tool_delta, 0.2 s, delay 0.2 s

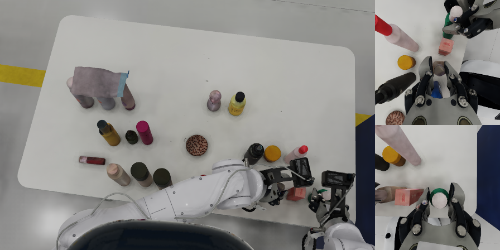R 372 1001 119, 9 74 66, 99 0 -14, 42. L 257 973 133, 67 74 7, 12 -1 -99, 23. Camera 1067, 0 95 30, 100 0 0

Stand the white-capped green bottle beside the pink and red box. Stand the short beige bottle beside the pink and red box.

R499499500500500500511 L500500501500500500513
